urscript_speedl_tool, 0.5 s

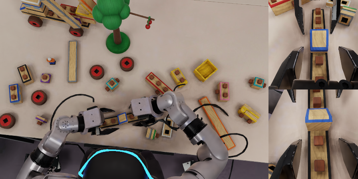R -3 895 156, -70 69 -16, -22 0 98, 53. L -66 865 137, 85 50 18, 20 2 -98, 53. Camera 917, 0 96 27, 100 0 0

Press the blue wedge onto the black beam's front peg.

speedl(in_tool([0.000, 0.000, 0.007, -0.01, 0.00, 0.01]), a=5) # right
rq_move(222) # right
speedl(in_tool([0.000, 0.000, 0.000, 0.00, 0.00, 0.00]), a=5) # left
rq_move(99) # left
